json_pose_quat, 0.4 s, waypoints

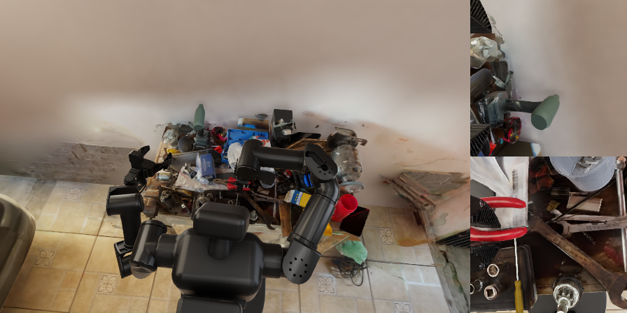R 369 -42 133, 4 11 -99, -99 12 -3, 18. L 481 344 241, 94 -22 -27, -24 -97 -1, 105. Camera -149 -42 1258, 53 3 -85, 9 -100 2
{"right": {"position": [0.369, -0.042, 0.133], "rotation": [0.052, -0.663, 0.747, 0.028], "gripper": 0.018}, "left": {"position": [0.481, 0.344, 0.241], "rotation": [0.067, 0.790, -0.098, 0.601], "gripper": 0.105}}

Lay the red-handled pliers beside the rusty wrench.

{"right": {"position": [0.306, -0.160, 0.141], "rotation": [0.108, -0.504, 0.857, -0.025], "gripper": 0.000}}
